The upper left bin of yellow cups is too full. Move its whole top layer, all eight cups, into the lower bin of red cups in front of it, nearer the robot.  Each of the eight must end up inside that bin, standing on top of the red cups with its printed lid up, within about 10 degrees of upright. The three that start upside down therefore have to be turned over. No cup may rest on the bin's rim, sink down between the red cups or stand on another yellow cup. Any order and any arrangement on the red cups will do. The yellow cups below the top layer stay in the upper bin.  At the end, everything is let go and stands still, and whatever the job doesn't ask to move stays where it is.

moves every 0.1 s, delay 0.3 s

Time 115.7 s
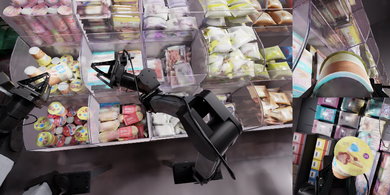C567 R460603322405479522484596524098 L424601313540509591538408492045

R484499504497499506500 L506492496504501495490
R486499504498499505500 L505493497503500496490
R486499503498500505500 L504493497503500496490
R487498503498500505500 L503492497504500497490
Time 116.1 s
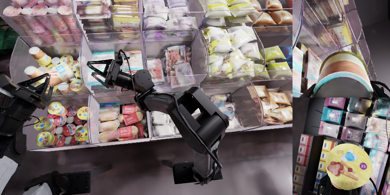C567 R456603323406473521478595522098 L426600312541503591531406489045

R487499503498500505500 L503492497503499497490
R489499503499500504500 L502495498502499498490
R492500503 L501495499
R494499502 L500497500
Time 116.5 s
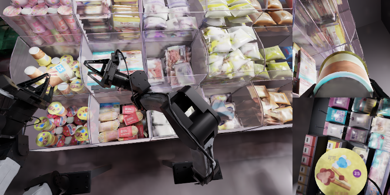C567 R453602324407469520474594521098 L427598311542499591527405486045

R495498501 L500497499
R495498501 L500497499
R496500501 L500497499
R498501501 L500497499
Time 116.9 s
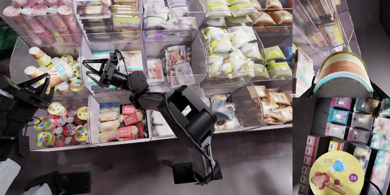C567 R451602324408468521472594521098 L428597311541498591525404486045

hold
hold
hold
hold
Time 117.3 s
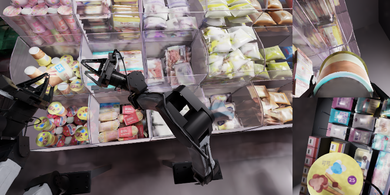C567 R450602325408467521471594521098 L427597311541497591526405485045

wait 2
R491495495
R484491492499501500500
R482490490
R485489493
R489488498502503500500
R491487500503504501500
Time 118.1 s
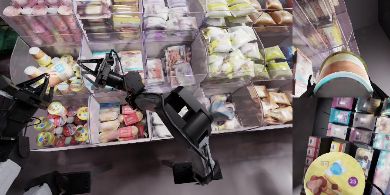C567 R447602323408467521471594519098 L428597311541497591526405485045

R493490499503503500500
R496493500502503500500
R496495501502502499500
R495495501502502500500
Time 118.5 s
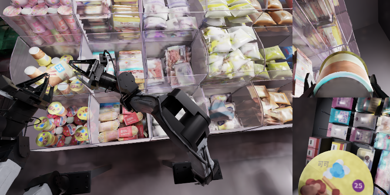C567 R442599321408467522471594518098 L428597311541497591526405485045

R493495499503502500500
R493498499
R494502501
R497504503
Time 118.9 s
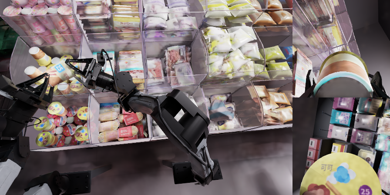C567 R440598321409466522470594519098 L428597311541497591526405485045

R498504503
R499503502
R499502501
R499502501
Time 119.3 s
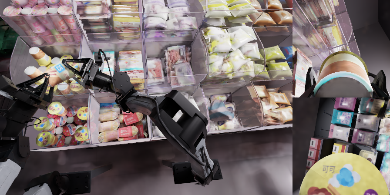C567 R439597320409466523470593520098 L428597311541497591526405485045

R499502501
hold
hold
hold
R500500500500500500460
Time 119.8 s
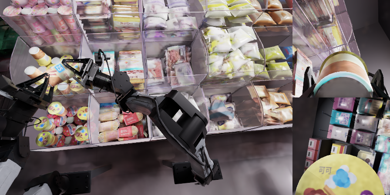C567 R438598321409466523471593520098 L428597311541497591526405485045

R500500500500500500460
R500500500499500500475
R500500500499499500487
R500500500500499500487
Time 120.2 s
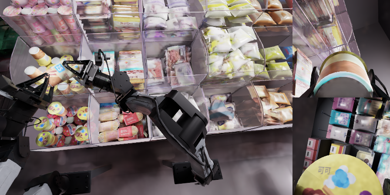C567 R438598321409467523471593521072 L428597311541497591526405485045

R500500500500499500487
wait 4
L500501500500500499526
L500501500500501499526
L500501501499500499516
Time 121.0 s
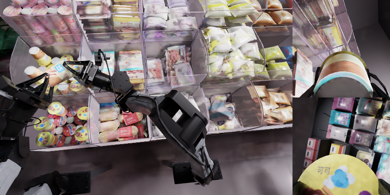C567 R438598321409467523471593521066 L427597311541497591526405485045

L500503501
L500502501
L500502501
R508504506501500498490 L487497495497500501500
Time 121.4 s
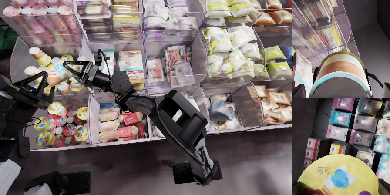C567 R438598321409467523471593521066 L427596310541496591527405484069

R514508512504500496490 L474491490496499503500
R514509512504500495490 L475482490500500504500
R502509500509501492490 L477481502500499512500
R485513483513500487490 L480489512495499517500
R484507479513499490490 L483489513498499516500
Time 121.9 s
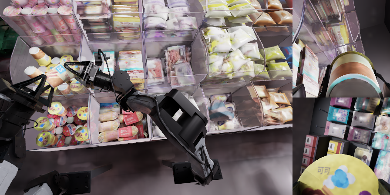C567 R439599322407469521473594521066 L423600309539503592524403493070

R480501472518498491490 L480491516499498520500
R478501471521498489490 L477497519495496522500
R474502470523498487490 L471502524492494525500
R472498468526498488490 L468501526492493527500
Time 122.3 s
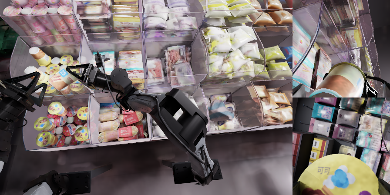C567 R437607321404480520485596525066 L418601311538516591531405504070

R471494469528498488490 L467502526491493528500
R472495471528498488490 L468502527490494528500
R472496473529498489490 L468503527490494528500
R472497476529499489490 L466504527489494527500
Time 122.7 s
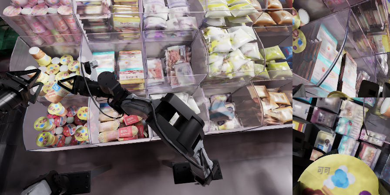C567 R428615313401497513502593537066 L411606317530537588545413521070

R471502478528500488490 L466505526488494527500
R471509479527501487490 L465506526488494526500
R470517481526501486490 L464506525487494526500
R471522483525501485490 L464506524486494526500
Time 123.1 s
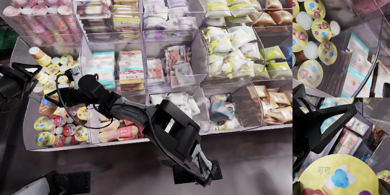C567 R418618303401512507514581556066 L404611324516557580561430537070

R473524486525501485490 L463506524486493526500
R475522489526500486490 L463506523486493525500
R477523492526500486490 L462507522485493525500
R479524495525500485490 L461507521485493525500
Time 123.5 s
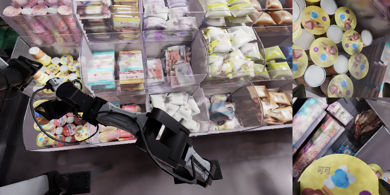C567 R408625295404528508525565572066 L396617331499573569571452551070

R482526497525500484490 L459507522485493524500
R484525499524500485490 L458507520486494523500
R489516501519500490490 L466503515491496518500
R491515502518500491490 L470502512495497513500
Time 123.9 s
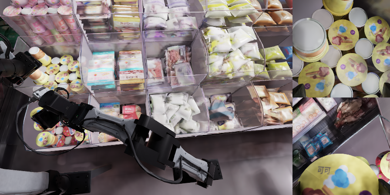C567 R400636290412545512533542585066 L386623338478583552576481563070

R493514503517500491490 L473499511497498509500
R492514502516500491490 L473499512499499507500
R494512500513500493490 L478500509499500505500
R496511500511500494490 L482498505499499504500
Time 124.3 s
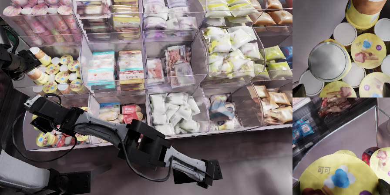C567 R397642290417552518535526590066 L379627342467583544575495566070

R498510501510500494490 L485494505500499504500
R498509502510500494490 L487493504501499504500
R498509501510500494490 L488494503501499504500
R497509500509499495490 L489495503500499503500
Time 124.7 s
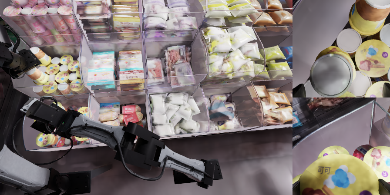C567 R396646290421557522536515592066 L376629344465584542576498565070

R497509499509499495490 L489495503500499503500
R498509499508500495490 L490495503
R499506499507500496490 L493498500
R499503499505500497490 L497499500
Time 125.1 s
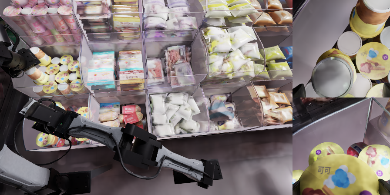C567 R395649291424559525536507593066 L376628344464583543576499566070

R499500499504500498490
R499500499504500499490
R499500499504500499490
R499501498503500499490
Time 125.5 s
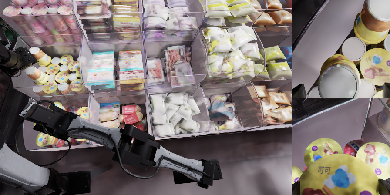C567 R395651291425561527536503593066 L373627345462582543575500566070

R499501498
R499501498
hold
hold
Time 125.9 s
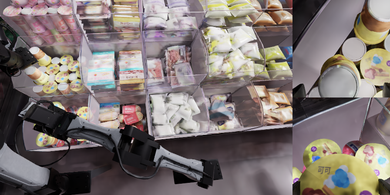C567 R395651291426561528536501593066 L373627345462582542575501566070

hold
hold
hold
R499510501 L499512498
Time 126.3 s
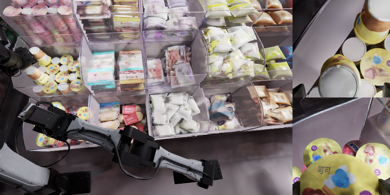C567 R395651290426561528536500593066 L373627345462582542575501566070

R498519501 L497523495
R499534500 L497531494
R502544499 L498533489497500499500
R505543498499500496490 L499523493
R508543498499500495490 L501520493
R507538498499500495490 L501518494
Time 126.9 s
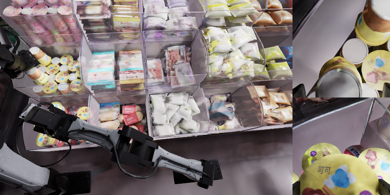C567 R392655291423557529536500593066 L372632345461581544575500566070

R507534498499500496490 L501518494
R507531498499500496490 L501517494
R507525498498500496490 L501516494
R507523498498500496490 L501516494497500498500
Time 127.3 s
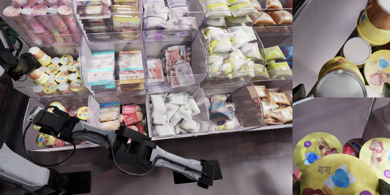C567 R393663291424558529536500593066 L372634345461581544575500566070

R506523498499500496490 L501516495498500498500
R506523498499500497490 L501515495
R506523498499500497490 L501514495
R506523498499500496490 L501515495
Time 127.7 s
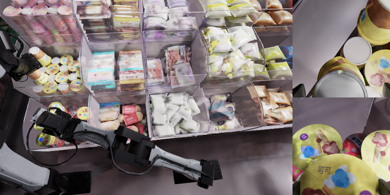C567 R393667291424558529536499593066 L372635345461581544575500566070

R506522498498500496490 L501515494497500498500
R506519498498500496490 L501515494497500498500
R505513498499500497490 L501513494
R504507498 L501511494
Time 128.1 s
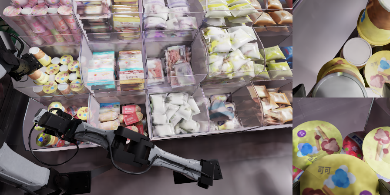C567 R393670291424559529536499593066 L372636346461581544575500566070

R504506498 L501511494
R504506498 L501510495
R504506498 L502506497
R504506498 L502503499
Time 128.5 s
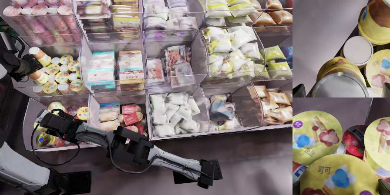C567 R393672291425559529536499593066 L372637345461581543575500567070

R503504499
hold
hold
hold
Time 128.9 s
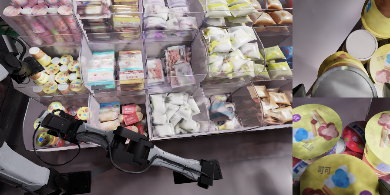C567 R394674291426561529536499593066 L372640344462582542575500567070

hold
R500498500
R500498500
R500498500
R500498500
R500498500
R500498500
R500498500500500500517 L500498500501500500464
R500498500500500500517 L500498500501500500464
R500497500500500500512 L500498500500500500483
